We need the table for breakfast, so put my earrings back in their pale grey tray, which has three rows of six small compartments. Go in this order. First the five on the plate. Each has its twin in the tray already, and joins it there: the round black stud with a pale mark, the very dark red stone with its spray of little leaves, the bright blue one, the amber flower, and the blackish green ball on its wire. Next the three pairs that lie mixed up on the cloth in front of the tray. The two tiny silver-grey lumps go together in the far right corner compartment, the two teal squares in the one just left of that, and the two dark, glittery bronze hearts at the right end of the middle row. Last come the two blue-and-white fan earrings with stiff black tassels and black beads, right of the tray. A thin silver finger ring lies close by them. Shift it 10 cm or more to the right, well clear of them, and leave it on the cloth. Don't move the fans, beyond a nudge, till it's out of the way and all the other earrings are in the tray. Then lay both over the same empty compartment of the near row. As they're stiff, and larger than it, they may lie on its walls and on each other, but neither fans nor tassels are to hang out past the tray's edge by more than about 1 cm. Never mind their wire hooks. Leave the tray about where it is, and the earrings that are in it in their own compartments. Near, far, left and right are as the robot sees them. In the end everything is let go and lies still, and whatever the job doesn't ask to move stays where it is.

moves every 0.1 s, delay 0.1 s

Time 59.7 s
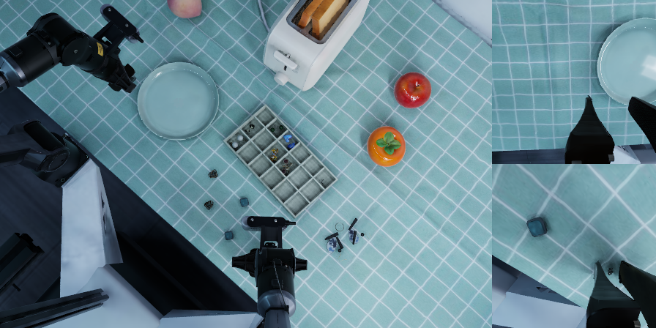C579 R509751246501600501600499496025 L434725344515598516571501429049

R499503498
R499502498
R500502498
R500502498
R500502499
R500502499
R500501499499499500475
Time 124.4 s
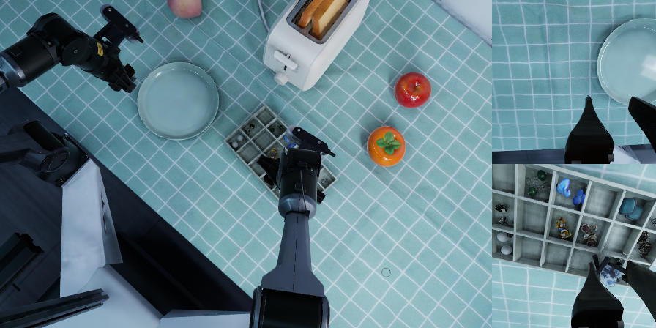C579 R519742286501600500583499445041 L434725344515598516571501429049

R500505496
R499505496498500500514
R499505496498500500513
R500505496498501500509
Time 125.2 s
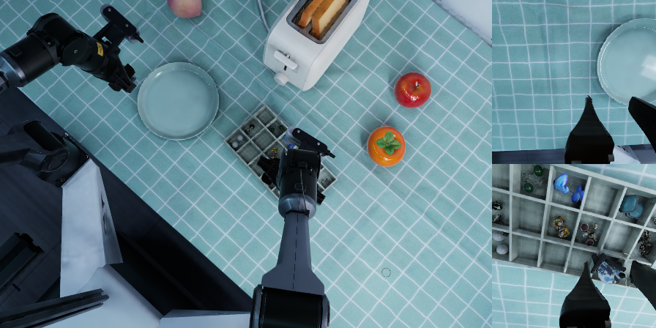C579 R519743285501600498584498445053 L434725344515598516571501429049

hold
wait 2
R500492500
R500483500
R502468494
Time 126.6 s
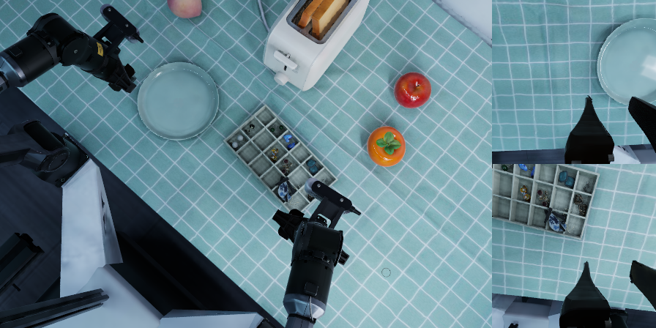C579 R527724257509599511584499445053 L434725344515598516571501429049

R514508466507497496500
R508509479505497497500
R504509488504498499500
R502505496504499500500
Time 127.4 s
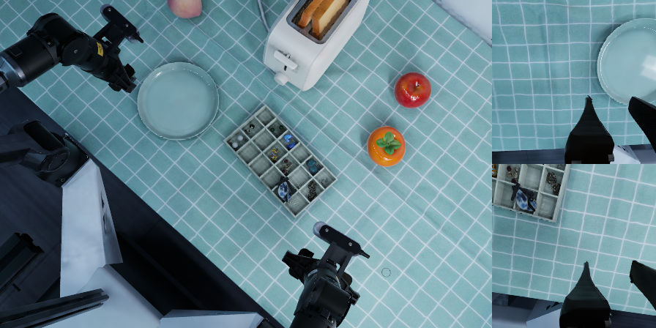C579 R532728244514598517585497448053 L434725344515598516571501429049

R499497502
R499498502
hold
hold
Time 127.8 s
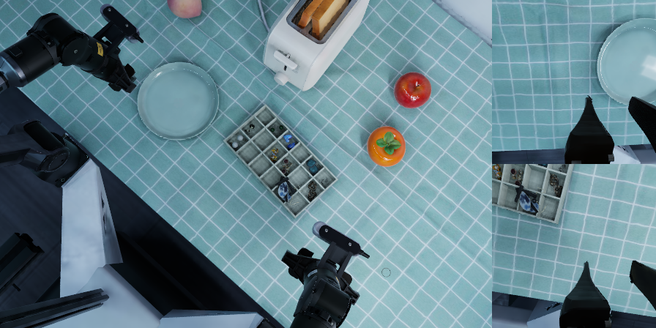C579 R532728244513597519585499448053 L434725344515598516571501429049

hold
hold
hold
hold
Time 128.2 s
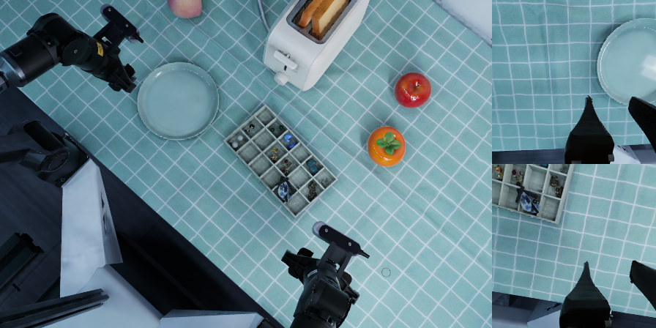C579 R532728244513597519585499448053 L434725344515598516571501429049

hold
hold
hold
hold
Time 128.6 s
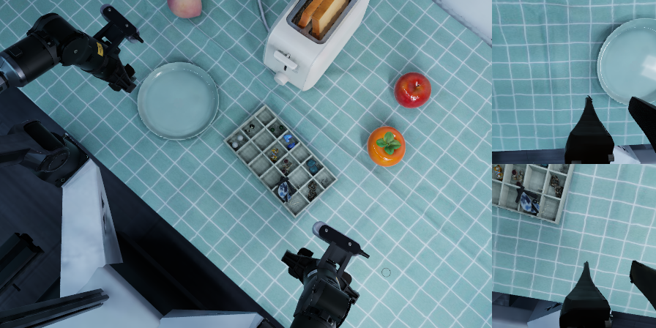C579 R532728244513597519585499448053 L434725344515598516571501429049

hold
hold
hold
hold
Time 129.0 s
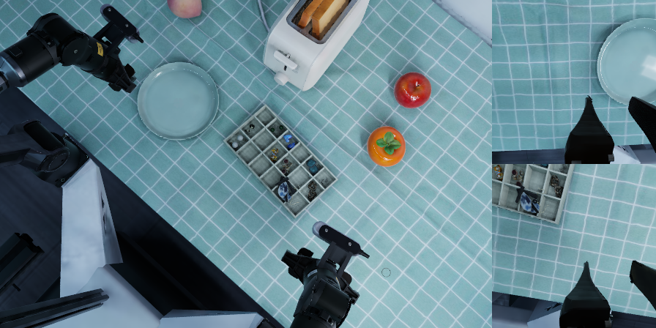C579 R532728244513597519585499448053 L434725344515598516571501429049

done
